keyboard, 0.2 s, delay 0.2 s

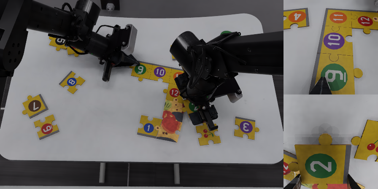R 133 669 276, -3 100 0, 31 1 -95, 52. L -5 699 420, 84 53 -11, -14 1 -99, 0. Camera 711, 2 91 42, 100 -2 0

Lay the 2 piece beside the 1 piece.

R> a50 f2 s3 e8 x10 L> f1
